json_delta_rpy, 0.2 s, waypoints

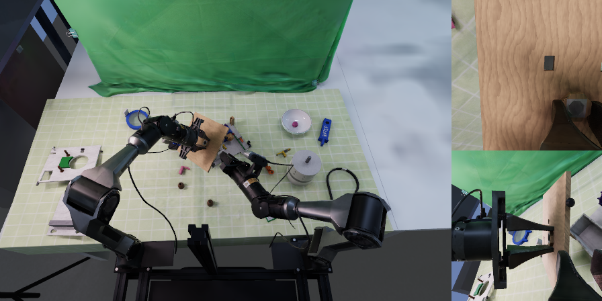R 264 -13 183, 83 50 -25, 16 -64 -75, 24. L 334 67 156, 25 -53 -81, 74 -42 52, 26. Camera -136 -10 934, 49 0 -87, 1 -100 0

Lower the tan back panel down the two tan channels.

{"right": {"position": {"x": -0.9, "y": 0.6, "z": -0.1}, "rotation": {"roll": -0.1, "pitch": 0.0, "yaw": 0.4}, "grip": 0.23}, "left": {"position": {"x": 1.6, "y": -3.3, "z": 6.1}, "rotation": {"roll": -0.1, "pitch": -1.2, "yaw": -0.9}, "grip": 0.14}}
